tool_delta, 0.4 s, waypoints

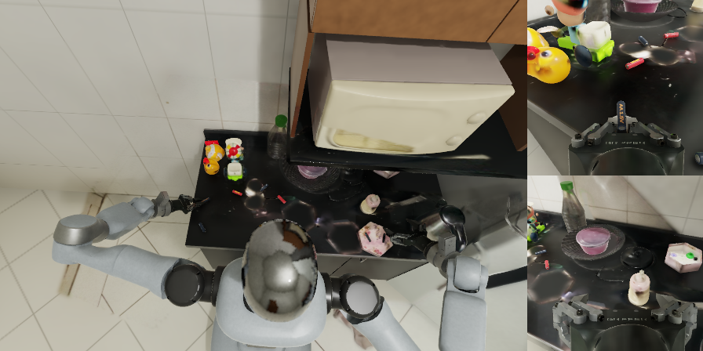R 518 1022 377, -28 61 74, 94 3 33, 102. L -256 1253 562, 71 58 40, 49 0 -87, 13. Camera 1262, 2 87 49, 100 -2 0

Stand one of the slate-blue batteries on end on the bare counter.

L519499489500500500487
